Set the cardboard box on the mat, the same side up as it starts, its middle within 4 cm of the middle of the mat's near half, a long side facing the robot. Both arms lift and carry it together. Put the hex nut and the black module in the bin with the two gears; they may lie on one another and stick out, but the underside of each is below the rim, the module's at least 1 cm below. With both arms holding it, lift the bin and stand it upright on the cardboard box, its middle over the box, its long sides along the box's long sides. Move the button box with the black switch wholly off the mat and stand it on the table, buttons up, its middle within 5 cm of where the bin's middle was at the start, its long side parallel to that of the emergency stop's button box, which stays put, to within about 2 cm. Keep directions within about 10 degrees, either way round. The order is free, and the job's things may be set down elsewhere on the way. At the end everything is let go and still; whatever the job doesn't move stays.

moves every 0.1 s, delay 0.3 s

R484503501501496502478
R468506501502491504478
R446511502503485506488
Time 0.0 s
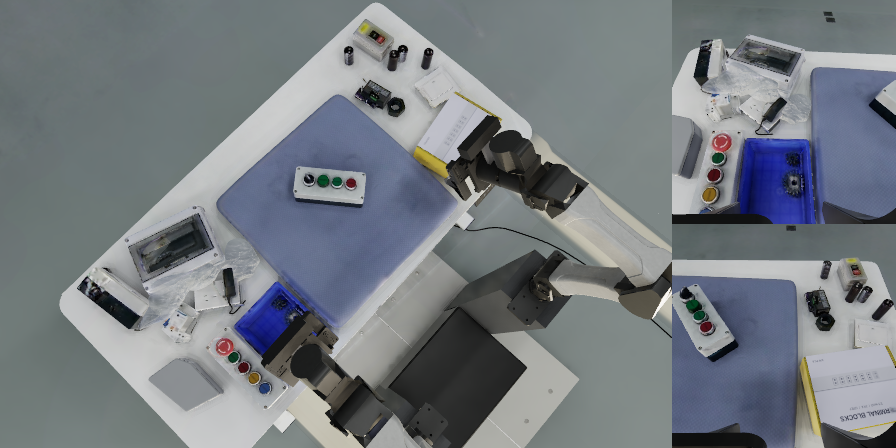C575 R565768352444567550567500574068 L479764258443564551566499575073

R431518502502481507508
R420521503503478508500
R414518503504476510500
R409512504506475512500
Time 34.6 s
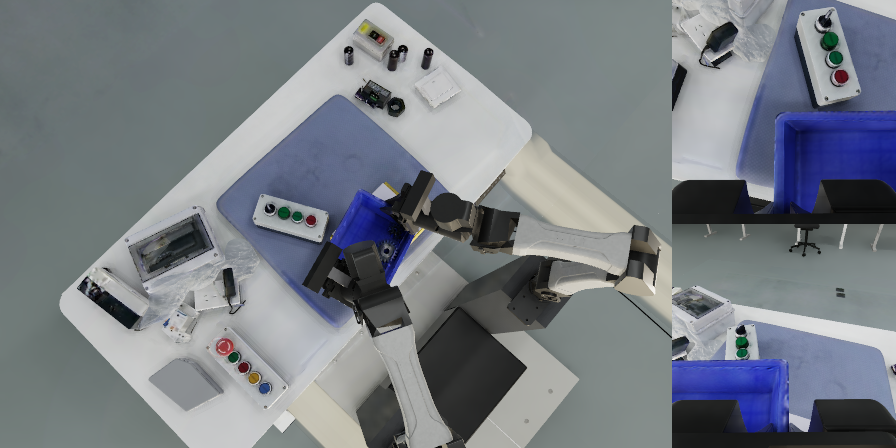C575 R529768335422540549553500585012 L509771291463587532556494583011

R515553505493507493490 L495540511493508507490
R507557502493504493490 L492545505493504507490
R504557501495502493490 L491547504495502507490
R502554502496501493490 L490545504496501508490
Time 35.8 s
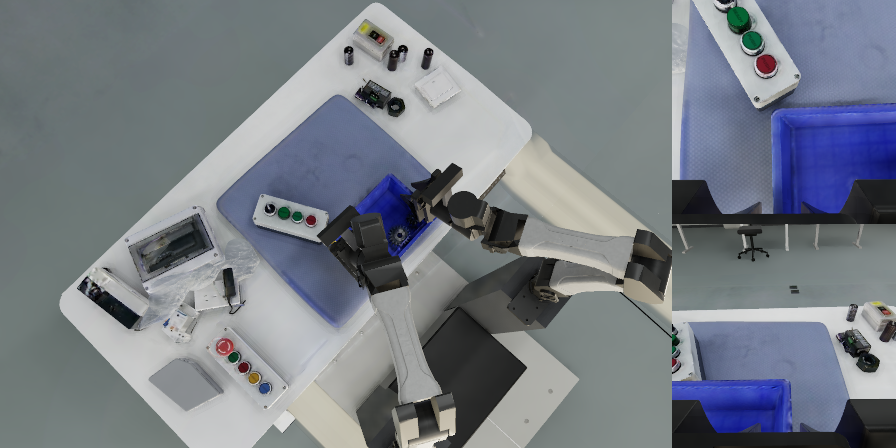C575 R539780344431536563568502573043 L514787303472589537574495567042

R507534494491500487500 L484505502500495508500
R508534493491500487500 L484504502500495508500
R508535493491499487500 L485504502500495507500
R510535493491499487500 L486504502500495506500
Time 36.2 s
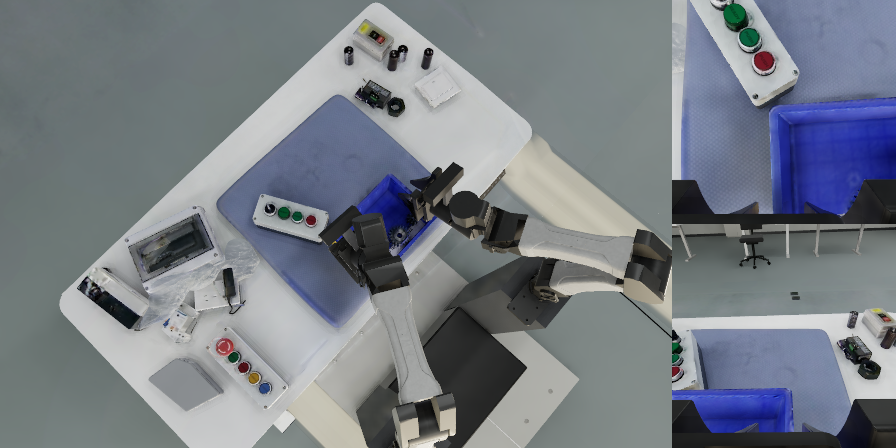C575 R538779344431534564568503573038 L513788302472589536574496567040

R510531493492499488500 L489504502500496505500
R510522494494500491500 L493504502500497503500
R508514496497500494500 L496504501
R506508498498500496500 L498503501
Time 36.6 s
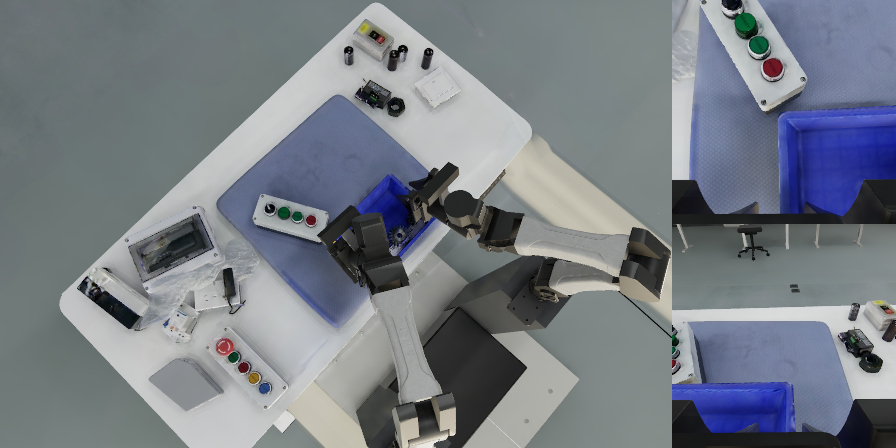C575 R539784344433541562568502573038 L511787302466587535573500569040

R503504499
R502502499
hold
hold
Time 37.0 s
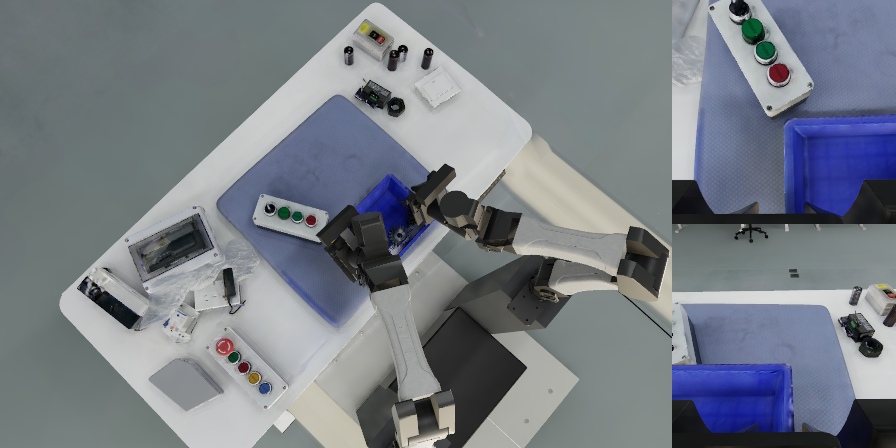C575 R540788343435546560568501573038 L510789303464587535572502570040

R499498501
R499498501
R499498501
R499498501
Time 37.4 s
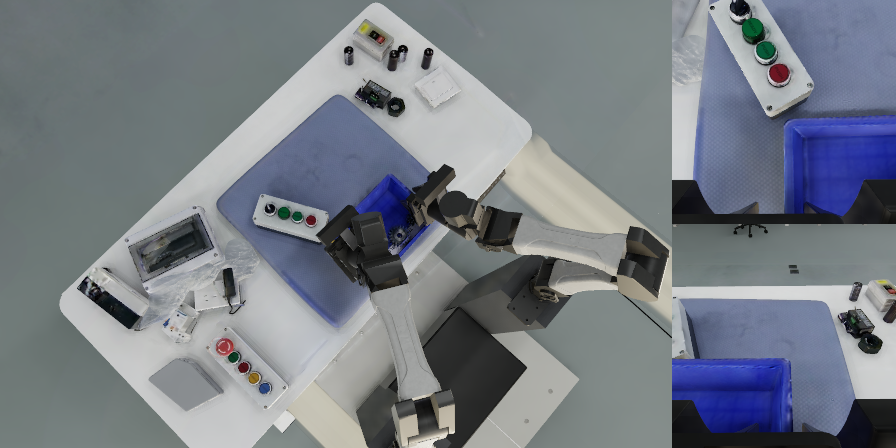C575 R541788343436547560568500573038 L510789303464587535571501570040

R499498501
R499498501
R499498501
R500482499 L501483499
R502466498 L501467499
R504452497 L500451500
R509447495 L498442499501499501500
R523466509500500498535 L483459507503494506510
R536489523498500495535 L467480514504489512510
R546514544497499492522 L447500526507482518506
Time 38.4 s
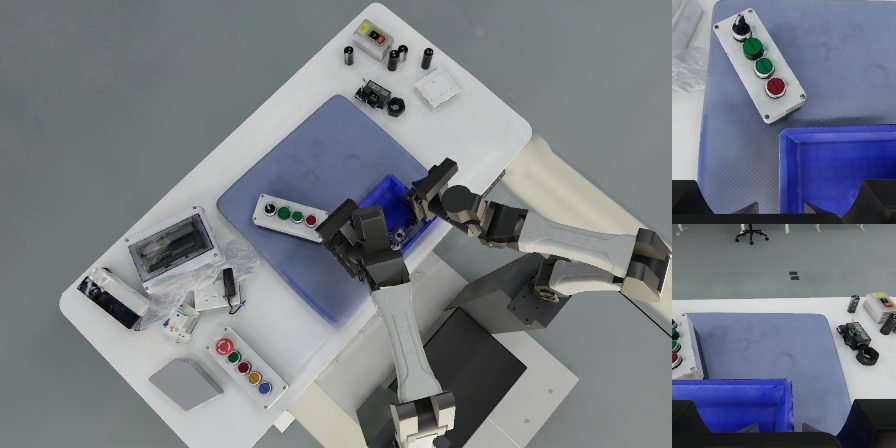C575 R539774343433543561568502573038 L509776306464585539572499570040

R546525554497496491500 L431505538511477524500
R522533558497490492500 L420501550518475528500
R497541558496484492500 L416493556523475530500
R470546558496480493500 L424500549521480525500
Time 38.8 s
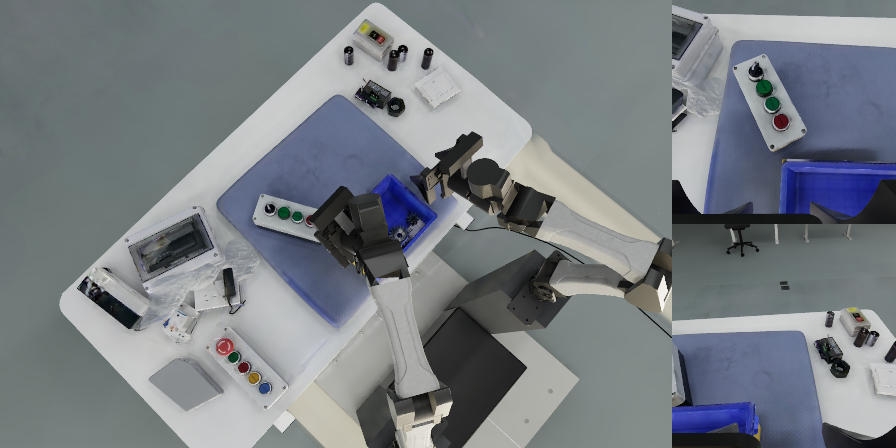C575 R552768359438543566573502568075 L499775313450578537563504577049

R458537558498478496500 L433509541518485520500
R454525560501479499500 L448516528513490513500
R456519564502481500500 L459520521509495509500
R458521565502483499500 L474512512505497506500
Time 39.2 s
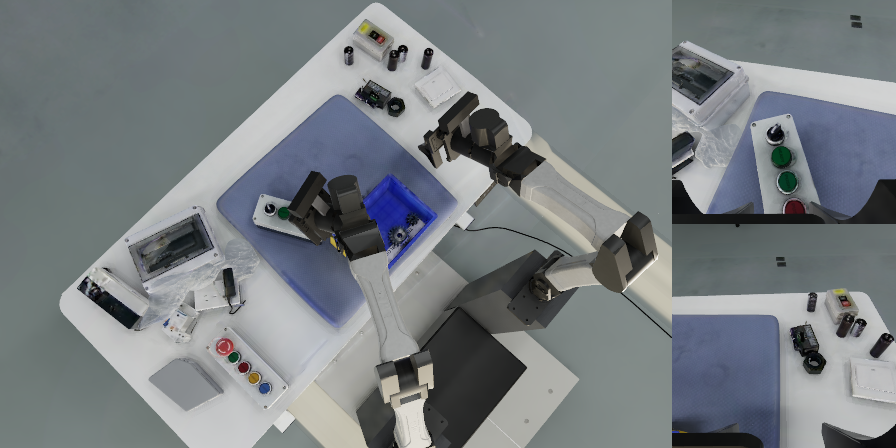C575 R551785381437555555566502575074 L478783327428560535546504589049

R461528563500483497500 L485503507503499505500
R467540549498485496500 L492496503502500504500
R473549536496487495500 L494493501501500504500
R481555516494491494500 L495494499500500503500
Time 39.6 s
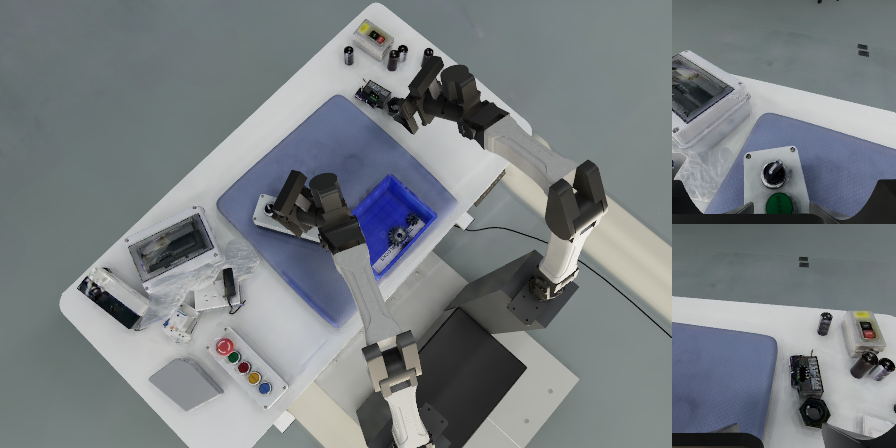C575 R535791409428553546553499585074 L470790333423553535542500591049

R484554506494493495500 L496494498
R491539497495495496500 L496495497
R494523494497497497500 L497496497
R496510494499497498500 L498496497
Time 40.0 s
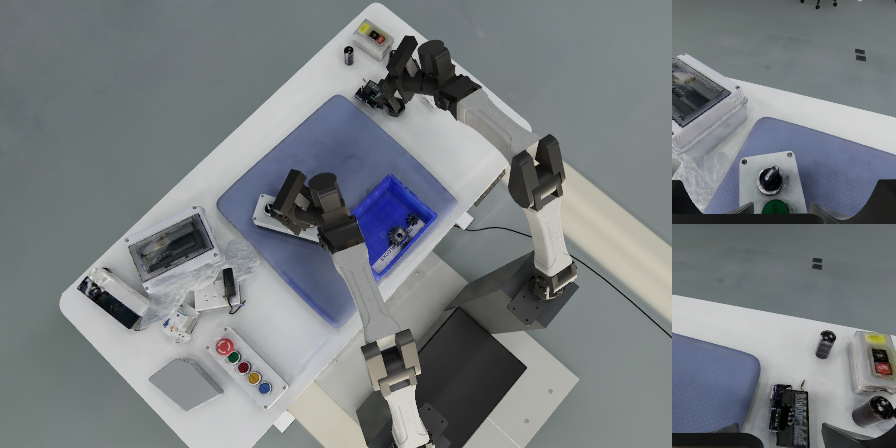C575 R529804418427555540547500588074 L469789333423552536542500591049

R496504495 L498495498
R496504496 L499495499
R496504495 L499496499
R497504496 L500495499
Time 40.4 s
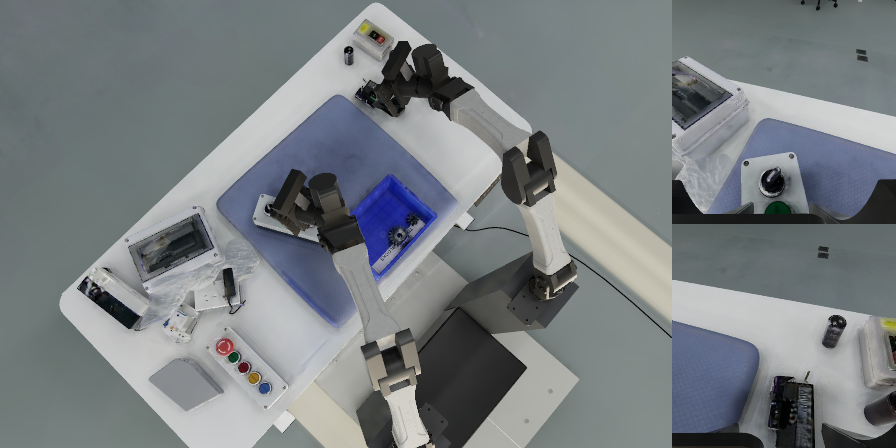C575 R528808418427557537546501589074 L469790333422551536542501591049

R498506496 L500496500
R498505496 L500496500
R499505496 L501496500
R499505497 L501496500
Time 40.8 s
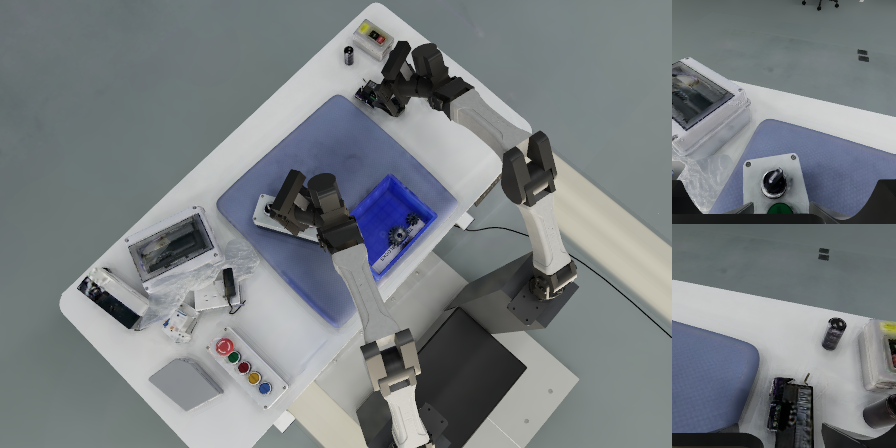C575 R528808418427557537545500589074 L468790333422551535542501591049

R500504499 L500496500
R501504499 L500496500
R501503500 L500496501
L500498500
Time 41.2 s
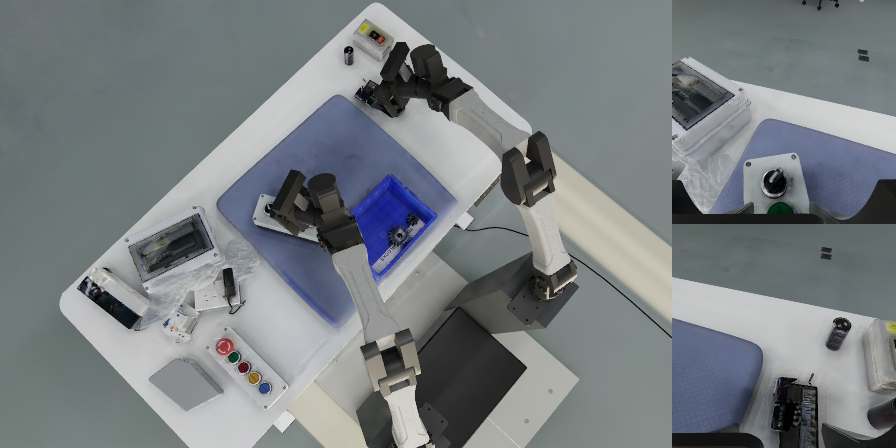C575 R527808417427558536544500590074 L468789332422551535542501591049

hold
hold
hold
hold
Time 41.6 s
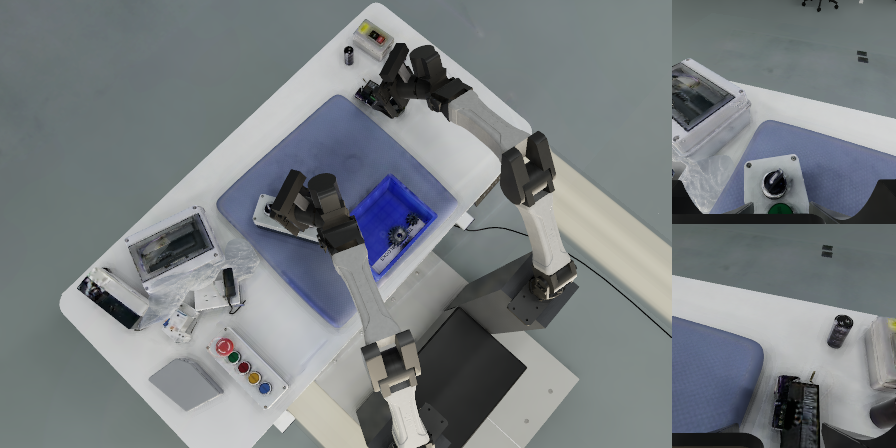C575 R527809417427558536544500590074 L468789332422551536542501591049

hold
R494506511
R487512522
R485519525 L497509502
R489525519 L492517503
R499536505495500497500 L494533500497502498500
R504541498494500497500 L498548497494502497500
R507536493494501496500 L504552495491503495500
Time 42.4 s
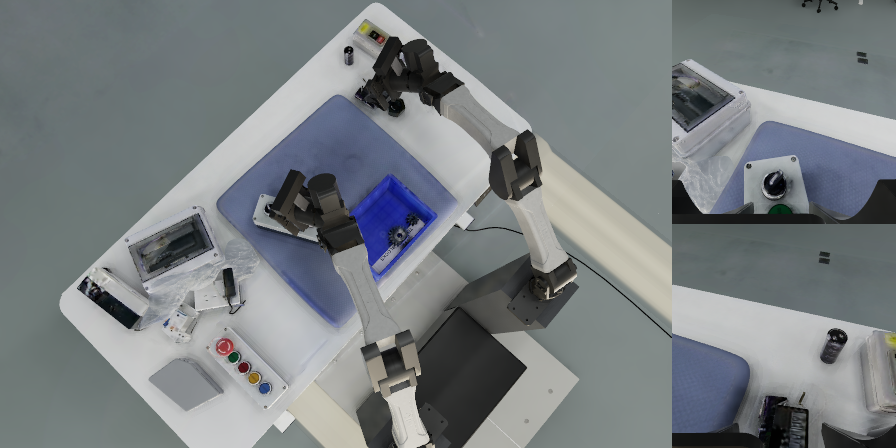C575 R522814425426556537544499590074 L467789333421550536542500591049

R507529492495501496500 L508548496490504495500
R505518494497501498500 L506536500492503496500
R504511498 L505533501493503497500
R503506499499501499500 L504528502494503497500
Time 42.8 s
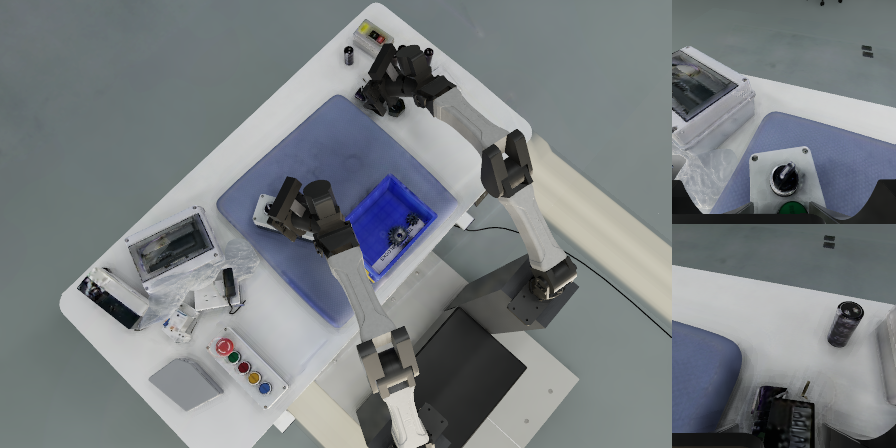C575 R523824424428561534544503590074 L467796330422553534542502591049

R503502500500501500500 L503524504495502498500
R503502500500501500460 L503524504495502498460
R503502500499501500460 L503524504495502498460
R503502499499501500460 L503524503495502498464
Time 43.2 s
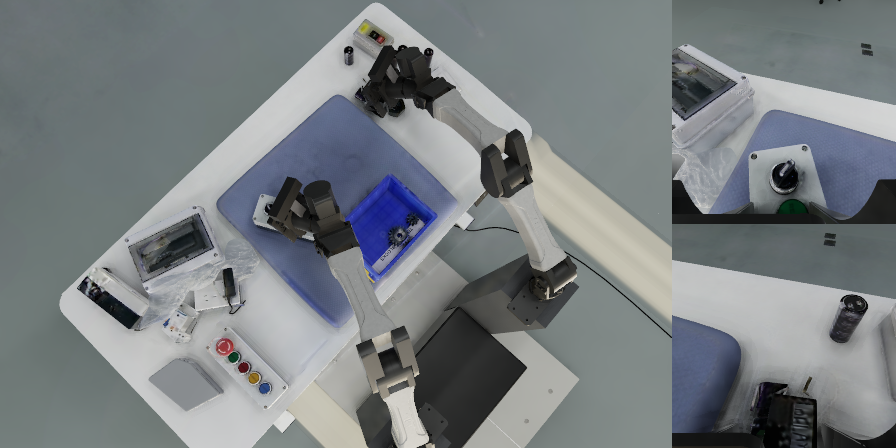C575 R523824424428561534544502590074 L467796330423553534542502591049

R503502499499501500460 L503524502495502498476
R502502499499501500460 L503524502495502498476
R502502499499501500460 L504523501495502498476
R503484499501500501490 L502498503499501500490
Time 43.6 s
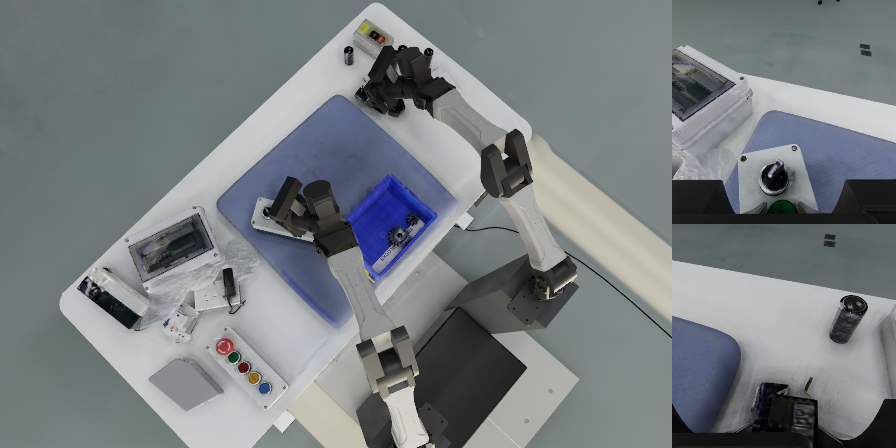C575 R523824424428560534544502590052 L466796331423553535542502591025

R505466499503500502490 L500474504502500501490
R507454497502500502490 L500464502
R508442496503500502490 L501456501
R508434499504500503490 L501458500504500501490
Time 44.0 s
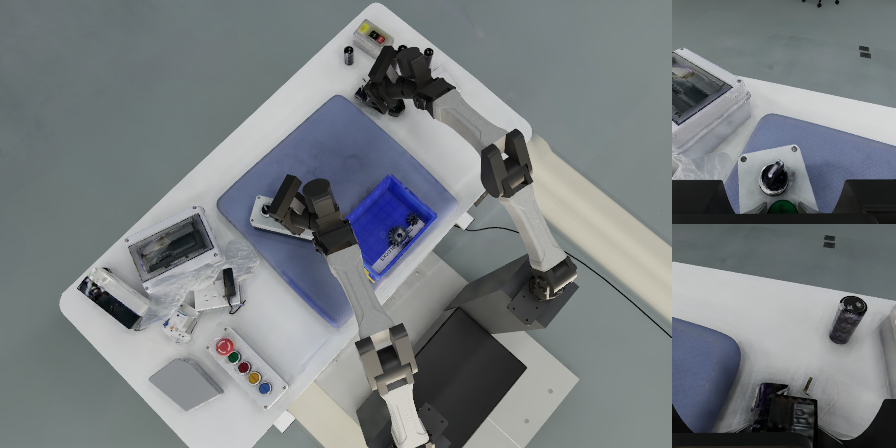C575 R523824424428560534544502590052 L465797332422552535543503590025

R508429501506500504490 L500460500505499502490
R506438504506500504490 L499463501507499503490
R504450506506500504490 L498462502508498504490
R502462506505499504490 L497463503508498504490
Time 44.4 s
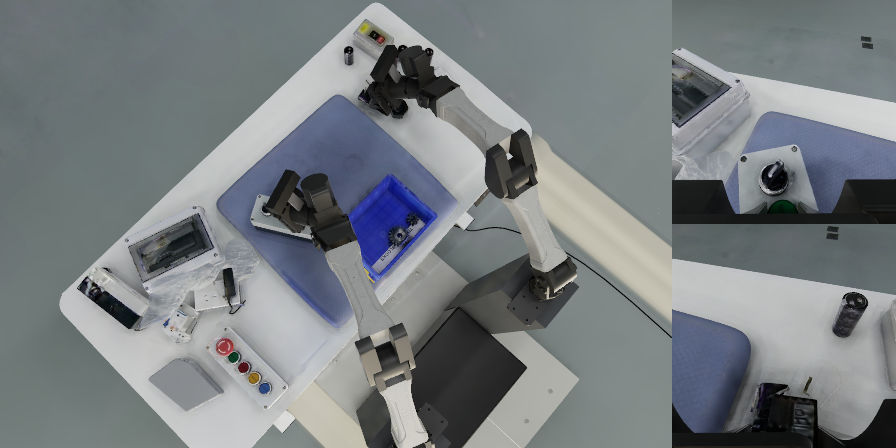C575 R526817421429562533545504589051 L466795332424556533544506590025

R500466506505499504490 L497463503508498504490
R499464507506499504490 L497463503508499504490
R499464508507499505490 L497465504508499504490
R498465509507499505490 L497469502507499504490
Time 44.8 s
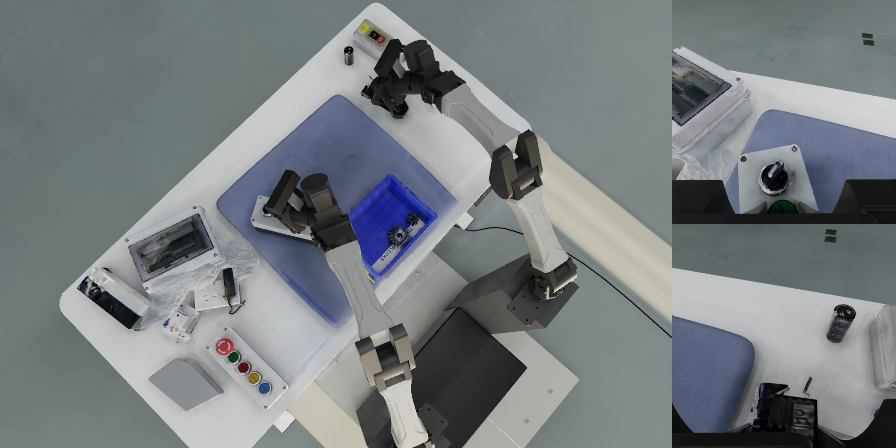C575 R527815420429563532545505589051 L466795332424556533544506590025

R498469508507500504490 L498471502507499504490
R498476506506500503490 L498475502506499503490
R497486503504500502490 L498483502505499502490
R498497502 L498495503
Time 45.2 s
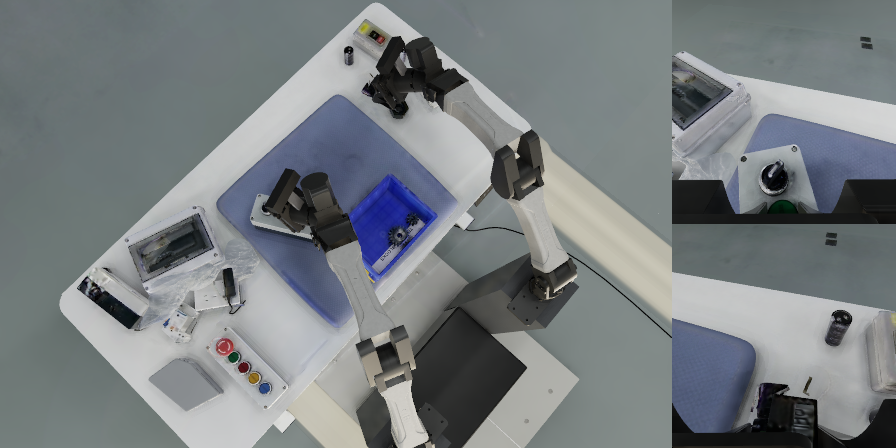C575 R527809421428560534544503590051 L466790332423554534543504590025

R498506500 L499504502
R499509499 L500508501
R500509499 L500509501
R500510498 L500508501
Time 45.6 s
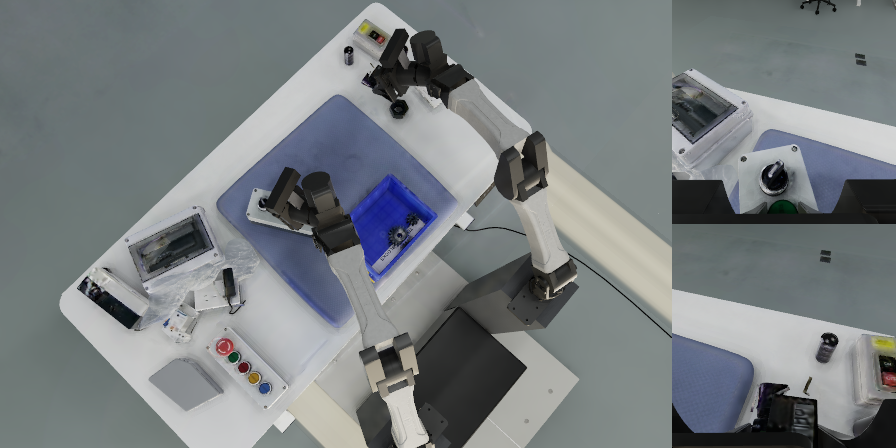C575 R526803423426557536544500590051 L466784332422550537543501590025

R500510498 L500508501
R500510498 L500508501
R500510498 L500508501
R501509498 L500508501
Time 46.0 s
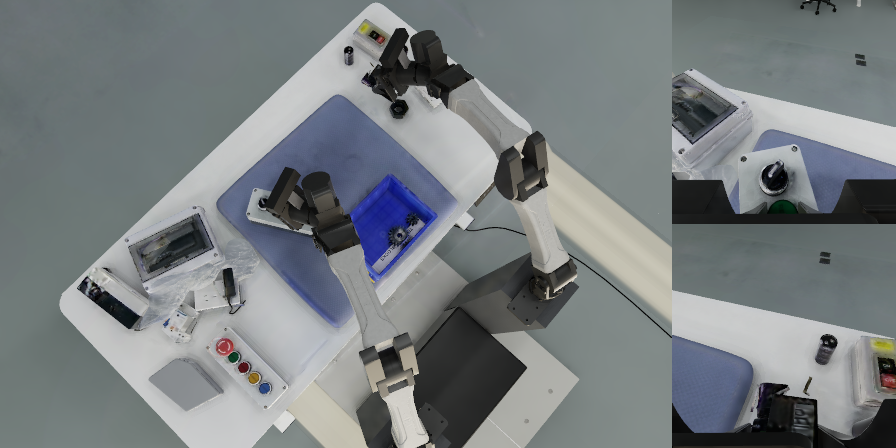C575 R526803423426556536544500590051 L466784332422550537543500590025

R501508499 L500508501
R501507499 L500508500
R501505500 L500507500
R501505500 L500507500
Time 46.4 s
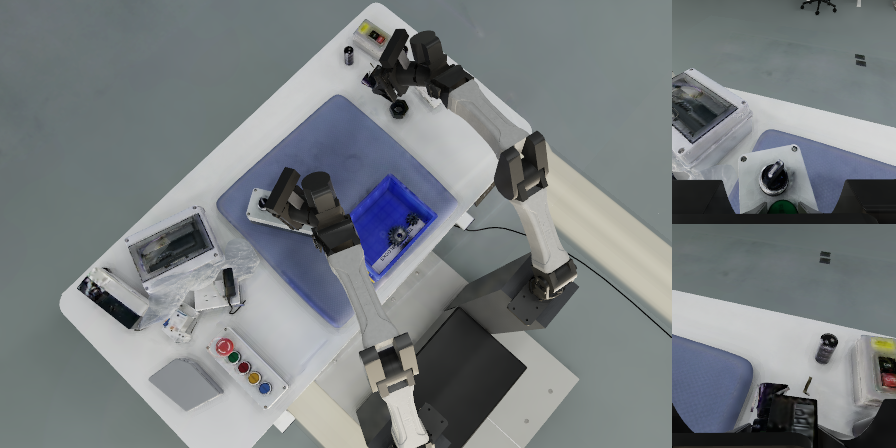C575 R526804423426557536544500590051 L466784333422550537542500591025

R501505500 L500507500
R500505500 L500506500
R500504500 L501503500
R501504500
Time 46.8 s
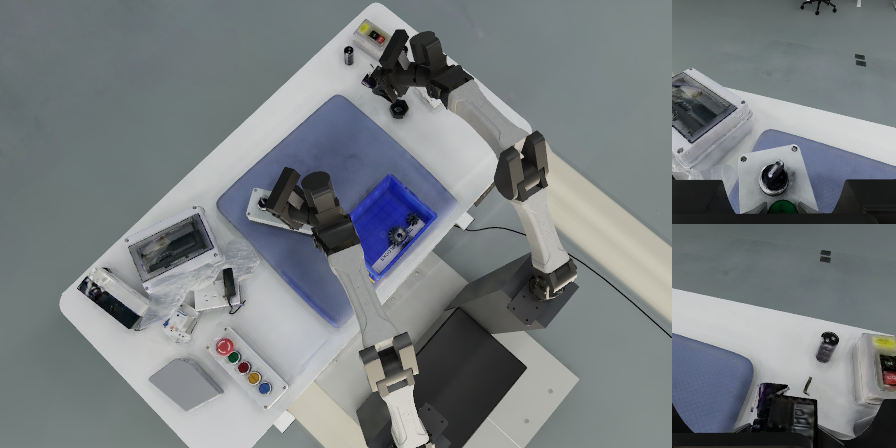C575 R526804423426557536544500590051 L465785333422551536542501591025

R501504500
R501504500
R500503500
R500502500
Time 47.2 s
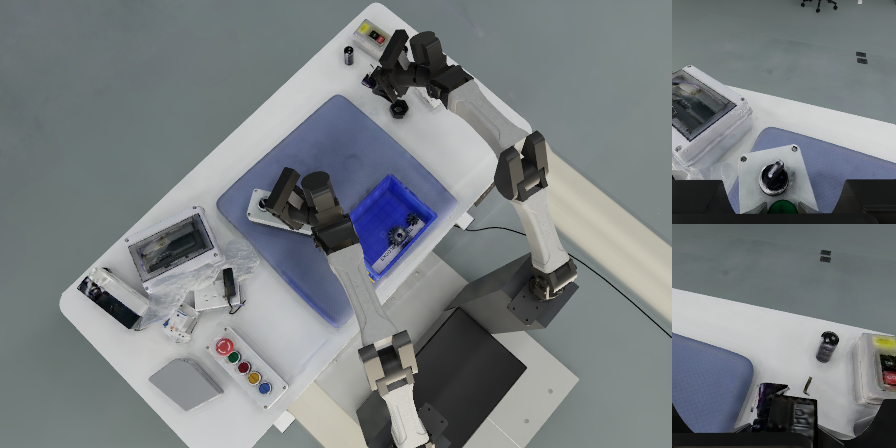C575 R526804423426557536544501590051 L465786333422551536542501591025

hold
hold
R500497500
R500497500
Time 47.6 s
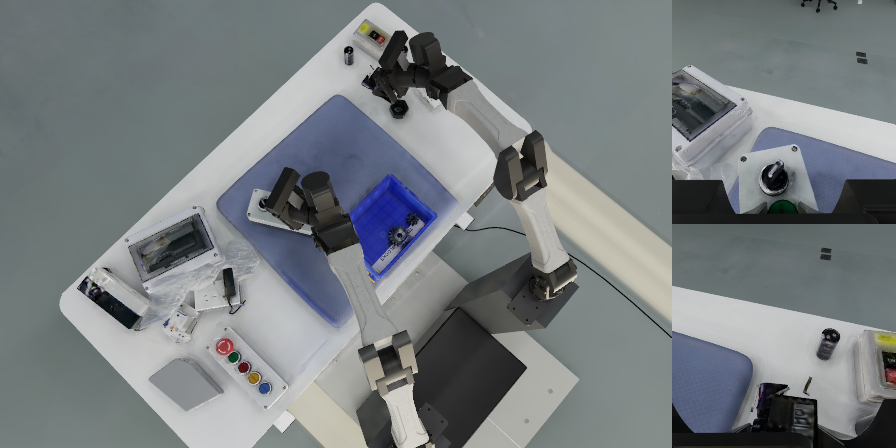C575 R527806423427558536544501590051 L465786333422551536542501591025

R499485487 L492498498500508501490
R499473474 L484496496499516501490
R499455456500501500490 L475493493499525501490
R493428445503501502490 L464478489501531503490
R488404438506502505490 L464464478505533504490
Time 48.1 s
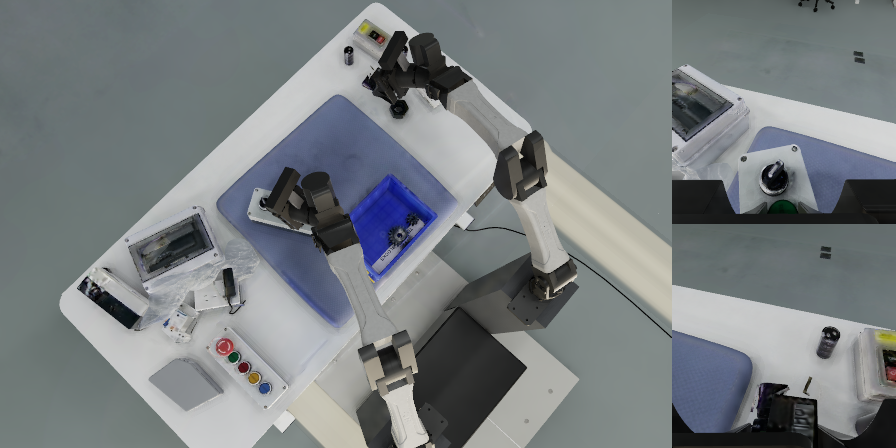C575 R528809420428561535545502589051 L466790334425553540548501588025

R488395436507502507490 L472456469507535506490
R493404432505503506490 L494462456507528506490
R499420431502504503490 L511468450506520507490
R504446423499506500490 L521475445506514507490
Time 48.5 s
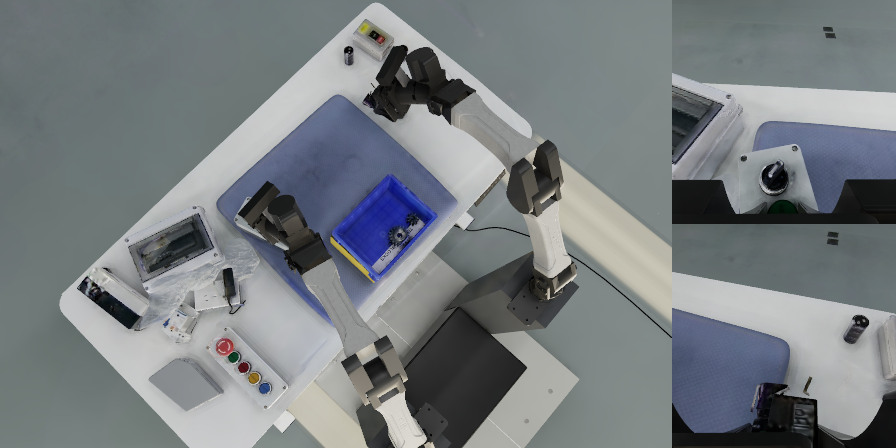C575 R524786399428560535544501590051 L453792321441558557570500572025

R505465416497506499490 L523479445506511506490
R505484409496506498490 L518479443506508506490
R503490409497507499490 L511479438506505507490
R503492411499508501490 L508481436505503508490
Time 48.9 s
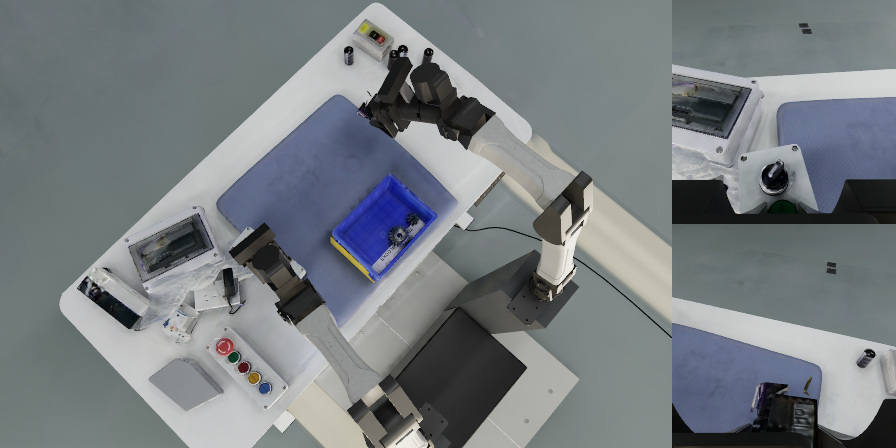C575 R522769378427557538545500589051 L459791303448558563577500564025

R503490414500509502490 L510484437505503507490
R504488419501510503490 L510492447504504506490
R503486423501510504490 L510499455503505506490
R505501438501511504490 L507511473503505505490
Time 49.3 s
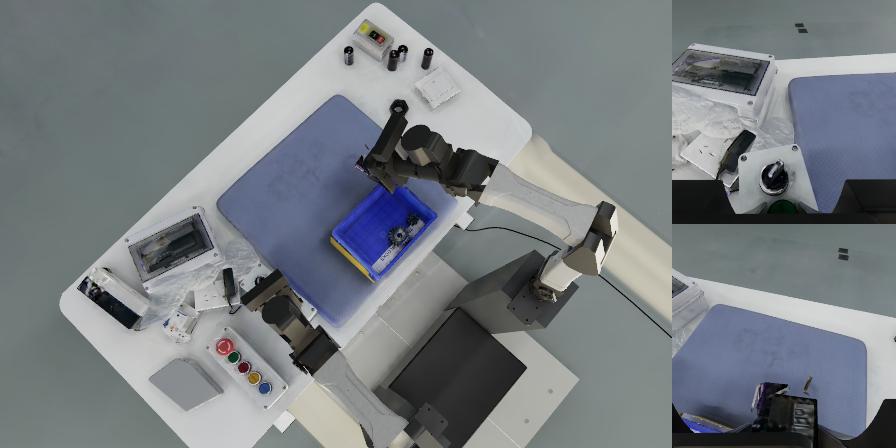C575 R520769341429561535545500589051 L464790278447556564577499564025

R508516452500511503490 L505521486502505504490
R509533478500510502490 L502527498502505504490
R506540498501510503490 L499528502503505505490
R501531508501508506490 L495530504503503505490
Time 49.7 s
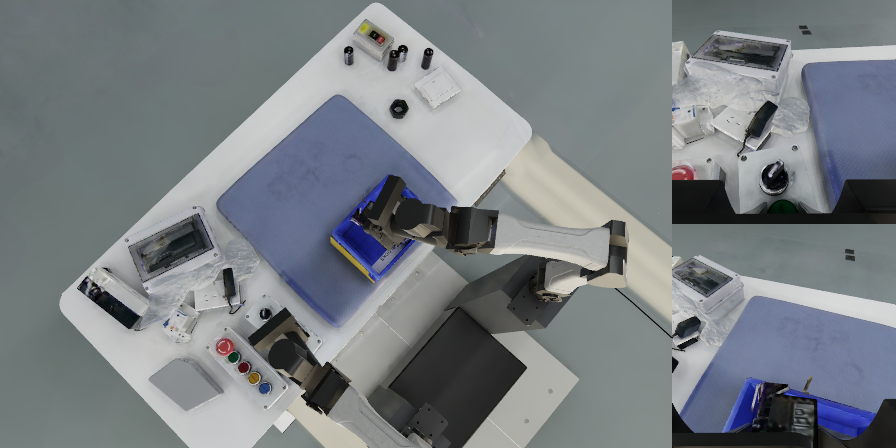C575 R519770317429561536545500589051 L467795268447555565577499564025

R496519507502505509490 L494532503502503505490
R491508505501503511490 L493520503502502505490
R490506505501503510490 L493508502502502505490
R492501504501502508490 L498502499500501502526
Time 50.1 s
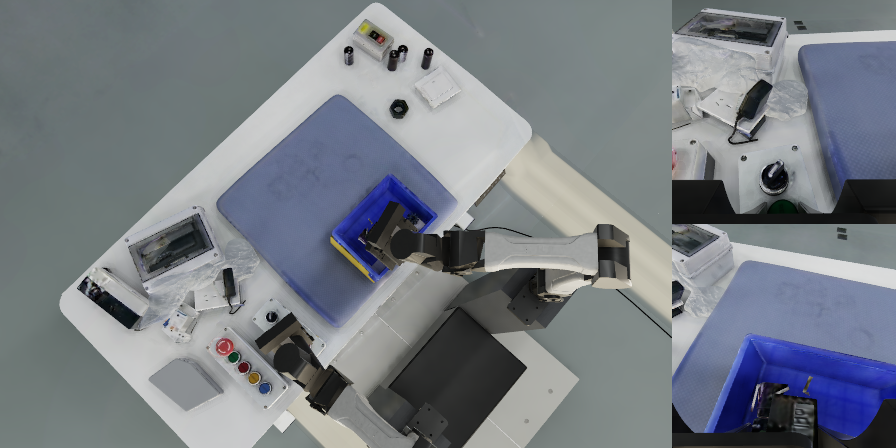C575 R523787316435565540551497586051 L468806268449555566579499562025

R493498504501502507490 L501497497500501501526
R495493504501502506514 L501497497499501501525
R497489503501502504512 L502499496499501500506
R499490503501502503512 L503501495
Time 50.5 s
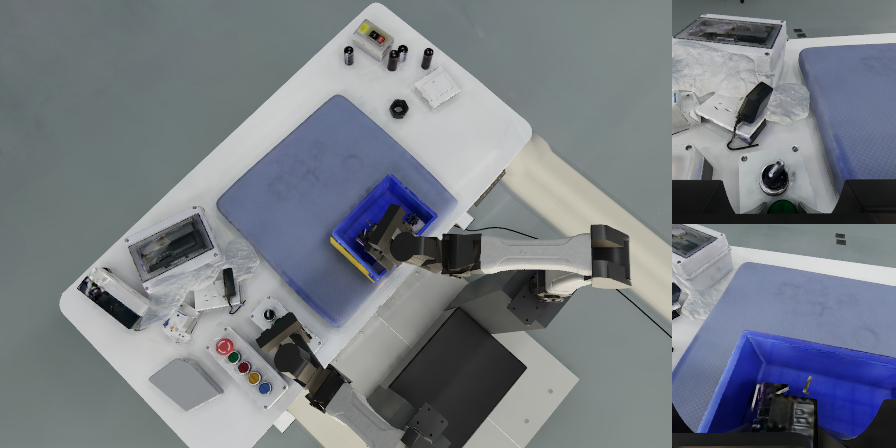C575 R521790316432561541551499586051 L466806269447550568579500562048

R499491502500502503500 L503503495
R499491502500501503500 L503503495
R500492502 L503503495
R499492502 L503504495
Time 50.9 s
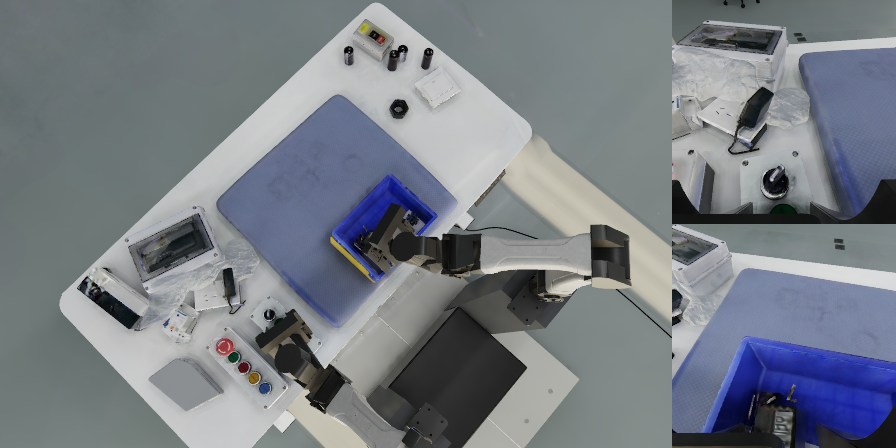C575 R521789317432560542552499585063 L465805269446549568579501562051

R499492502 L503505495497501498500
R500492502 L504506496497501498500
R500492502 L504507497498501498500
R500492502 L503505498
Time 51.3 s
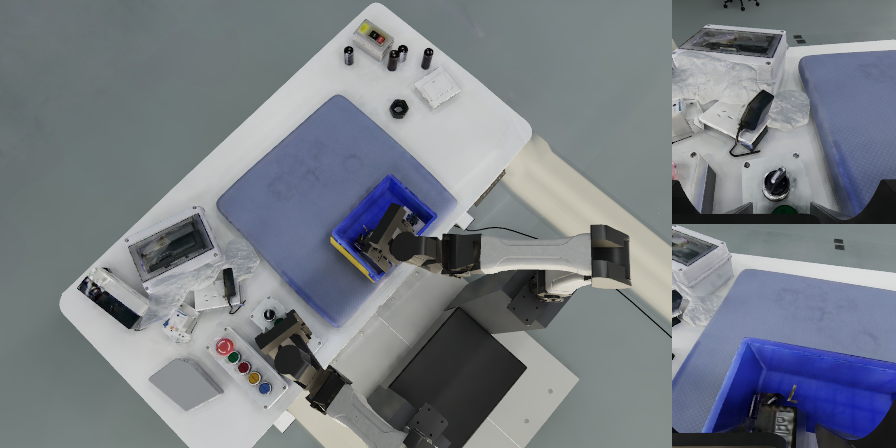C575 R521789317432560542552499585063 L465804269446549569579501561051

R499493501 L502503498
R499496501 L502503498
L501503499
L501502499
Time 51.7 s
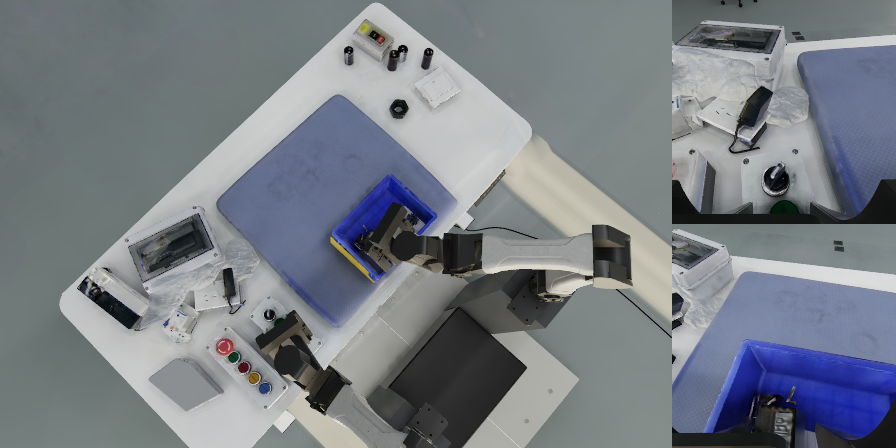C575 R521787317431558542552500585063 L466805269447550569580501560051

L501502499
L501502499
hold
hold
hold
